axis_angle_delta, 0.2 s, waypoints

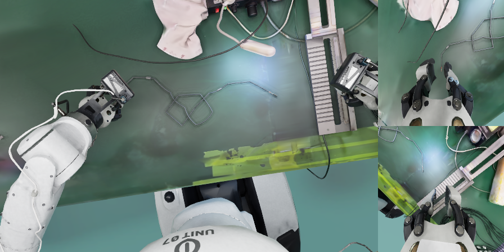R 293 -367 147, 44 41 -80, 71 -71 3, 21. L 400 147 143, 46 -39 -80, -87 -39 -31, 20. Camera 295 -79 857, -3 11 -99, -25 -96 -9

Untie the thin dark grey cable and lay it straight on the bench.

right position: -1.0 1.3 -0.8; rotation: -0.42 0.51 0.75 5.3
left position: -0.7 -1.7 -1.0; rotation: 0.43 0.07 -0.90 9.4; gripper: 2.0
